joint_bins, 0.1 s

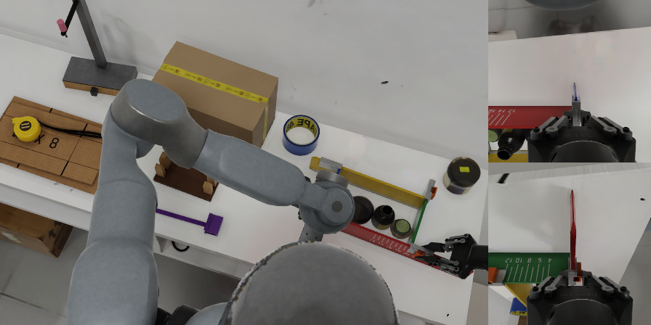R joints 0 30 -78 81 -138 -12 44, 424 -211 57, 5 71 -71, -100 6 0, 21. L joints -7 -64 81 -102 38 0 67, 416 18 57, 26 -2 -97, 6 100 0, 13. Camera -80 18 1300, 42 15 -90, 34 -94 0

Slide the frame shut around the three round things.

128 128 128 128 128 129 128 0 128 128 128 128 128 128 128 0
